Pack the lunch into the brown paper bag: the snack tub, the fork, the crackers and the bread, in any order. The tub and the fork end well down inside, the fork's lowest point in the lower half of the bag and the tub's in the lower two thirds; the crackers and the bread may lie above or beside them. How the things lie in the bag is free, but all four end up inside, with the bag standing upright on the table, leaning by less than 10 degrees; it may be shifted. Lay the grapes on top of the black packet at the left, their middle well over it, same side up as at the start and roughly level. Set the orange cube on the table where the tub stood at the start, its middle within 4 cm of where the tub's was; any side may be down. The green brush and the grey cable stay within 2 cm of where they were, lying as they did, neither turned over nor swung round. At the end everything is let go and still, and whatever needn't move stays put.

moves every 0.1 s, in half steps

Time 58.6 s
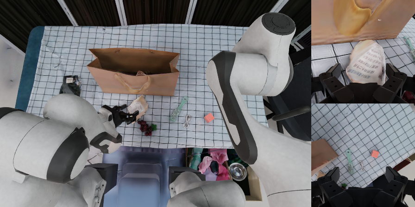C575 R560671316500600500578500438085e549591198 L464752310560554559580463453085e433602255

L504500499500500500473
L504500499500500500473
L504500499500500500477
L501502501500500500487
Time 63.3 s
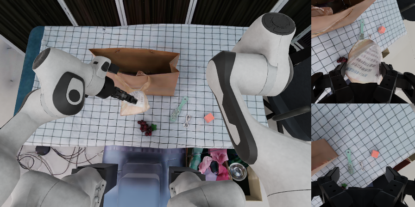C575 R560671316500600500578500438085e549591198 L471676301553584491575448460064e403591198

L505390517469480534490
L504402534470474539490
L512428560474466543490
L511444574477462546490
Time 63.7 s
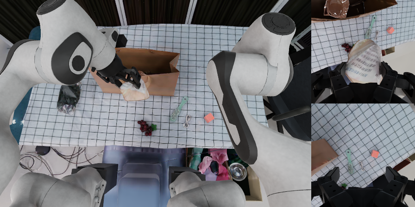C575 R560671316500600500578500438085e549591198 L473657309532593482593466488064e411590209

L509470598487458548490
L510482608491456549490
L511496615498454548490
L513504619503452547490
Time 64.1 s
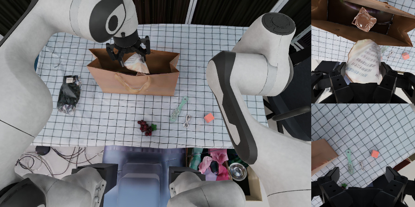C575 R560671316500600500578500438085e549591198 L476656332504598483597500523064e420592234

L508504599504462537490
L506500571505472528490
L499492534504486513490
L495490510
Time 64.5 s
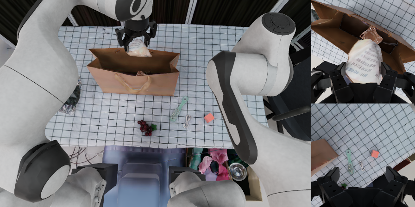C575 R560671316500600500578500438085e549591198 L478656344491598485591514538064e426598249

L493496498
L494500500
L496500501
L496498501
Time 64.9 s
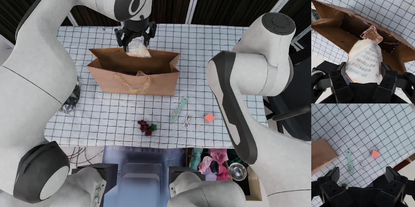C575 R560671316500600500578500438085e549591198 L477656344491598485591514538064e426598249

L496498501
hold
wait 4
L491522503
L484544504
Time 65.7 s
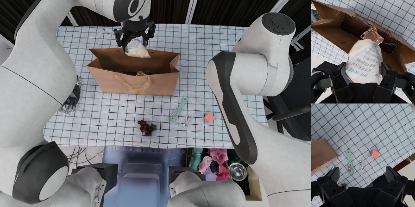C575 R560671316500600500578500438085e549591198 L476659344491598485591514539064e426597248

L474572505501498501490
L470582506
L466588504506500500490
L464590506506500500490
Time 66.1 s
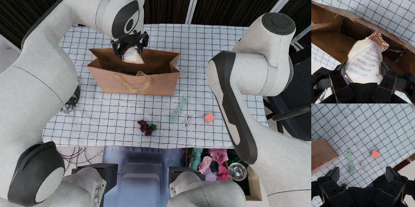C575 R560671316500600500578500438085e549591198 L469676346491599487591514540064e424597247

L463592504506500500490
L467590506
L466590507504500499490
L466592507506500500490
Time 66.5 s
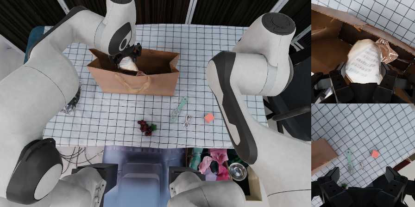C575 R560671316500600500578500438085e549591198 L461695347491599490591513540064e422597248

L466592507507500499490
L467592506
L467586509504500499490
L470582509
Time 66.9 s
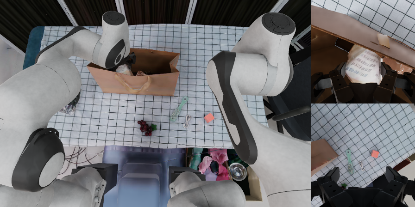C575 R560671316500600500578500438085e549591198 L454715348491599493591511540064e422598252

L483562505504500502490
L490544504
L498528504
L500528503
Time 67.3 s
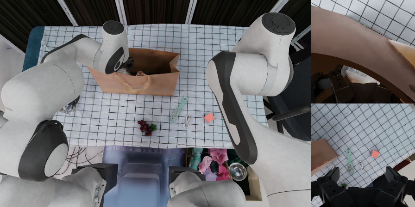C575 R560671316500600500578500438085e549591198 L452724348491599494591511540063e422600255

L501518501500500500522
L501506501500500500522
L500494503500500500521
L500496500500500500512
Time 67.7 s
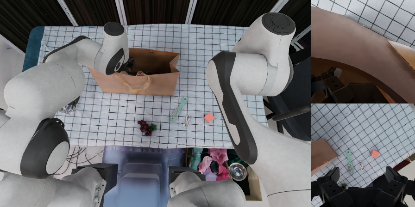C575 R560671316500600500578500438085e549591198 L452725348491599495591511540084e422601256

hold
hold
hold
hold
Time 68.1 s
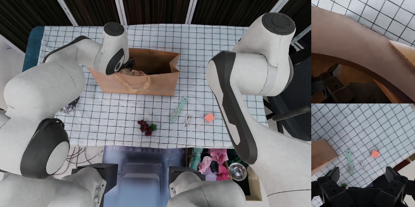C575 R560671316500600500578500438085e549591198 L452725348491599494591511540085e422601256

hold
L513472499500506497500
L523446498502512496500
L538404494502518493500
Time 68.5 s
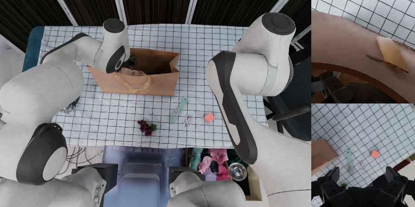C575 R560671316500600500578500438085e549591198 L455717348493600496594508534085e422599252

L544388492502522493500
L550382492502524490500
L548384493503526492500
L547386492502516493500
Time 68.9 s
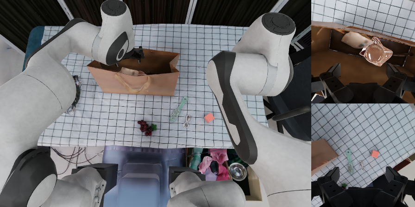C575 R560671316500600500578500438085e549591198 L466692347499600500598501518085e421594242

L548384490502506496500
L550406456500494497500
L550430421500484500500
L539480387499482501493
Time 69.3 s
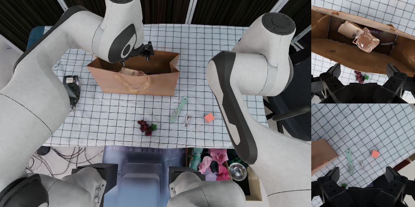C575 R560671316500600500578500438085e549591198 L476674336500600500597500524084e420591231

L530512379500484500493
L518550382500484500500
L517562389503482500500
L515580401503482500500
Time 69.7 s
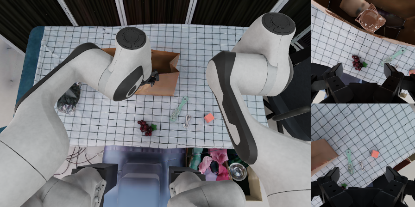C575 R560671316500600500578500438085e549591198 L481683311500600499593501536078e417589216

L510594414501482499500
L501612434501484499500
L499618446501486499500
L499620452503486500500
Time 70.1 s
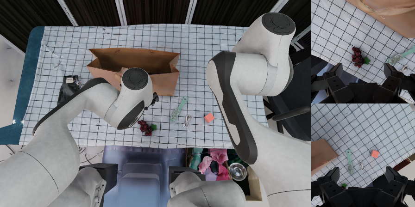C575 R560671316500600500578500438085e549591198 L482706296500600500588500547078e418589213

L500622453500484500500
L499620455500484500500
L499620455501486499500
L498620463503490500500
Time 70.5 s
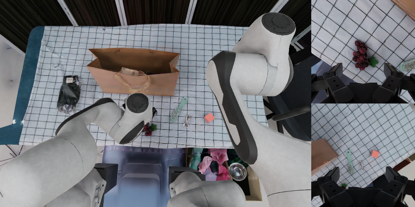C575 R560671316500600500578500438085e549591198 L481731286500600499583501556078e423591223

L500620473503490500500
L500588492
L500558503
L498518507
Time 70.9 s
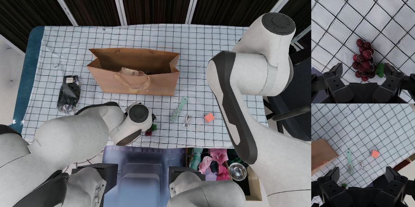C575 R560671316500600500578500438085e549591198 L481748284500600500581500559078e429595240

L501504501
L503498497
hold
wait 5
L497506503500502500492
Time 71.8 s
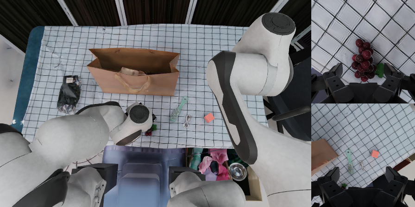C575 R560671316500600500578500438085e549591198 L481748283500600500581500559077e429595240

L496510504500502500492
L496512507500502500494
L497512506
L498512507
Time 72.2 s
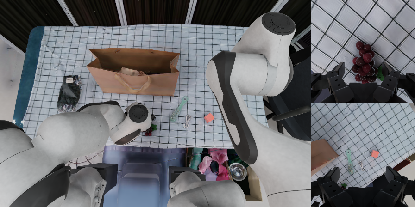C575 R560671316500600500578500438085e549591198 L480750284500600500581500558070e429596242

L497510506
L498512504500502500500
L498514504
L500512503
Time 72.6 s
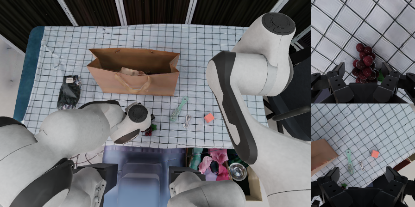C575 R560671316500600500578500438085e549591198 L479752285500600500582500558069e430597245

L501514504
L503514503
L501514501
L501514501
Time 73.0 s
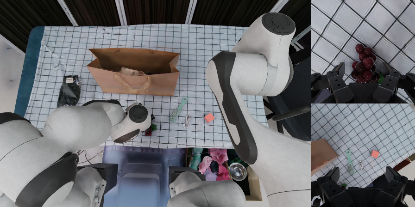C575 R560671316500600500578500438085e549591198 L479755285500600500582500558069e431598247

L500512503
L501512501
L501508501500502500460
L501502504500502500460
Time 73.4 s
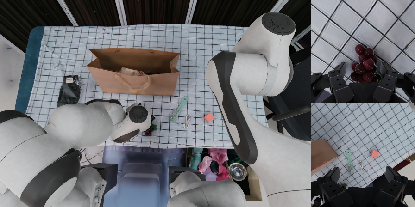C575 R560671316500600500578500438085e549591198 L480756285500600500582500557061e432599249

L500500503500500500460
L499502501500500500460
L500502500500500500460
L500502500500500500460
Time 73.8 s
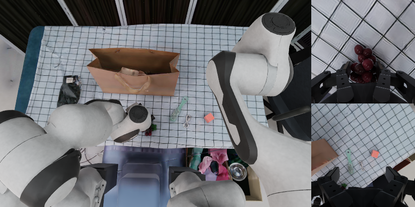C575 R560671316500600500578500438085e549591198 L480756285500600500582500557046e432599248

L500502500500500500460
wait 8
L499480501
L499460501
L480430505
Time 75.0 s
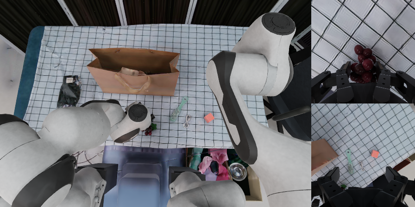C575 R560671316500600500578500438085e549591198 L479751286500600500582500557046e429597244

L462418506500502503490
L419452515497506506490
L392488524496508507490
L376514534496508507490
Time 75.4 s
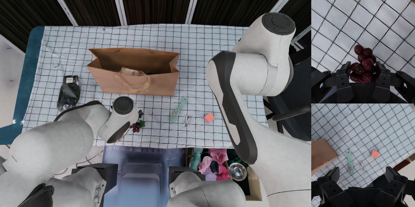C575 R560671316500600500578500438085e549591198 L461743289496600498584505554046e423591232

L380510538497510506490
L387500540498508504490
L384498543498506504490
L382494547500506503490
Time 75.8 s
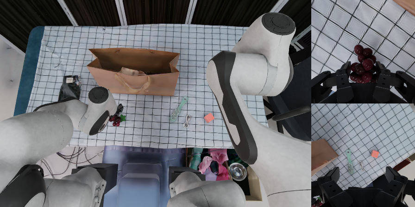C575 R560671316500600500578500438085e549591198 L436744298493600496586508550046e417591234

L386494551500506503490
L392490554500506500490
L392490557
L393486558500504497490
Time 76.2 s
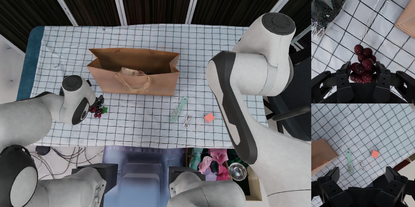C575 R560671316500600500578500438085e549591198 L412743309492600497588508547046e411592238

L395484560
L399482564500502494490
L400480566502502493490
L403478569503502492490
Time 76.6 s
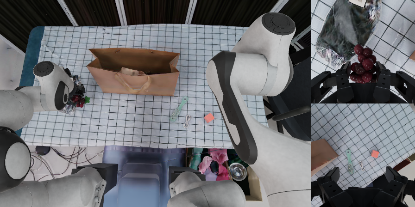C575 R560671316500600500578500438085e549591198 L389739322496600498589505546046e406594244

L403476569503500494490
L423498561502500493490
L439522549502502493490
L471546527
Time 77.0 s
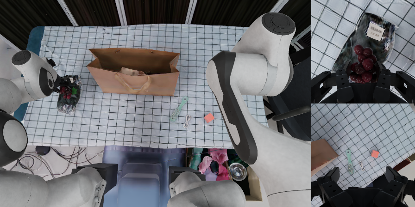C575 R560671316500600500578500438085e549591198 L373741333500600499589501545046e400599252

L491548514
L505534506
L504520504
L501512504
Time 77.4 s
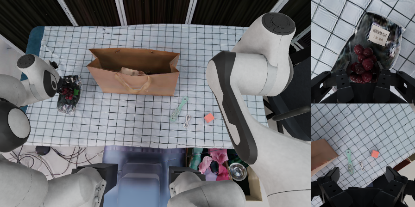C575 R560671316500600500578500438085e549591198 L373748334500600499589500545046e398602258

L501514504
L501510504
L501502504
L501496504
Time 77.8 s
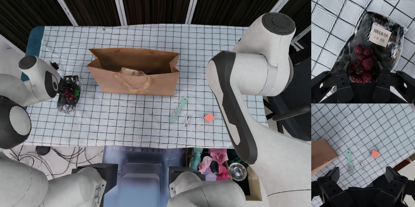C575 R560671316500600500578500438085e549591198 L373750334500600500589500545046e398603260

L503496503
hold
hold
hold
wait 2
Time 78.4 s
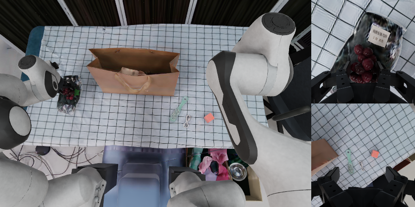C575 R560671316500600500578500438085e549591198 L373750334500600500589500545046e398603259

R502528493497486497500 L500500500500500500532
R506554486496472496500 L500498500500500500532
R509596478492458494487 L500498500500500500532
R514616474490446495487 L500498500500500500524
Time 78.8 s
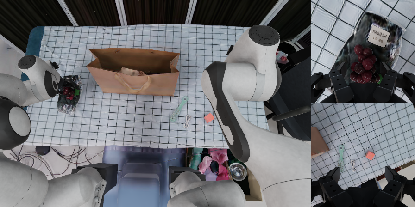C575 R561685312504600495591494460077e549591200 L373750334500600500589500545068e398602258

R514626471486444497482 L500472500500500500515
R515624472486442497491 L500444500500500500506
R517620474485442498493 L488404484500496500500
R514622474486442499500 L476390468499492501500
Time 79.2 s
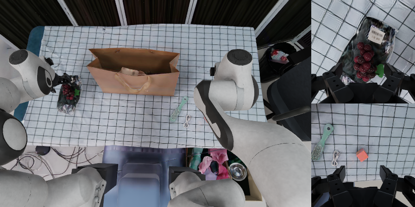C575 R564711305510598486599490504064e547590211 L372736333500600500588500547078e400597249

R515624472484444501500 L459392448499486501500
R514624474484444501500 L451402439499484501500
R514618474483446502500 L447412434500484500500
R514614476483448505500 L447414437500484500500
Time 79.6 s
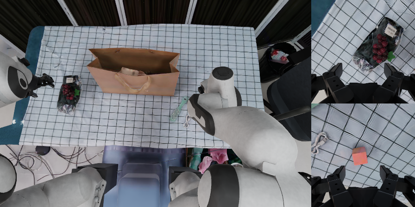C575 R567737299517596478588495546064e541592231 L362715320501600501582499557078e404591229

R508586482486462505500 L463434455499488501500
R507562490491474503500 L474454467499492501500
R501524499497486503500 L491484487
R501504501 L495496494
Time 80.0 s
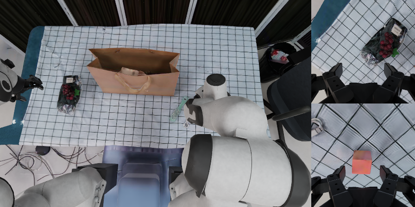C575 R569748296519595475579500561064e536596243 L358706315501600501579499561078e406589220

R501496501
hold
L496500501
L496500501
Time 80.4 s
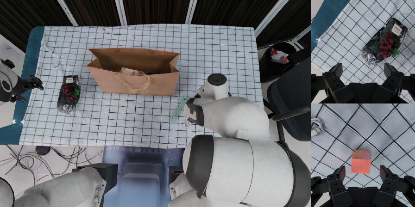C575 R569747297519595475579500561064e536596243 L358706315501600500579499561078e406589220

hold
hold
hold
hold
R497506497500504500500
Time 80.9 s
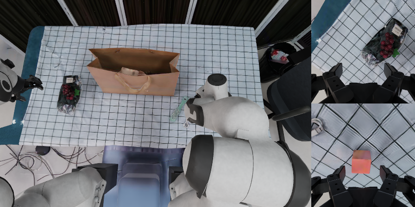C575 R569747296518595475580500560064e536596243 L357706315500600500579500561078e406589221

R499510496500506500500
R500510497
R501512499500504500500
R502512496500506500500
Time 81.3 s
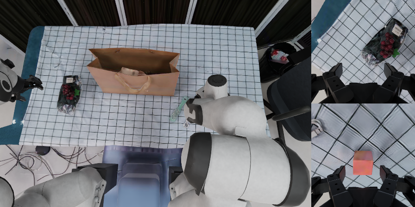C575 R568749295517595475582501557064e535597244 L357706315500600500579500561078e406589221

R503512497
R500512500
R500514500
R501512501
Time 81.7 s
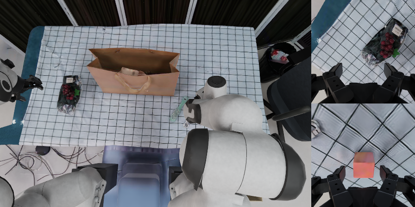C575 R568752295517595474582501557064e535598247 L357706315500600500579500561078e406589221

R503512500
R501512501
R501510501
R503506503
